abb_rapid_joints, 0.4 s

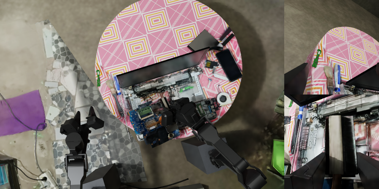R joints 23 66 33 -10 -12 35, 287 -150 107, 58 47 -67, 7 -84 -53, 28. L joints -16 68 50 -7 4 -34, 373 192 227, 84 -31 -44, -3 -85 53, 70. Camera 227 -12 1511, 11 -3 -99, -31 -95 0
T_ROB_R: MoveAbsJ [22.8,66.1,33.4,-9.9,-11.9,34.7], vmax, fine, tool0;
T_ROB_R: g_MoveTo 27.6;
T_ROB_L: MoveAbsJ [-15.8,68.4,49.9,-7.5,4.2,-34.3], vmax, fine, tool0;
T_ROB_L: g_MoveTo 70.3;

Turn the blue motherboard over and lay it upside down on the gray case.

T_ROB_R: MoveAbsJ [33.3,67.4,26.2,16.6,-13.3,58.4], vmax, fine, tool0;
T_ROB_R: g_MoveTo 0.0;
T_ROB_L: MoveAbsJ [-26.6,66.9,33.5,17.1,8.3,-57.1], vmax, fine, tool0;
T_ROB_L: g_MoveTo 65.2;
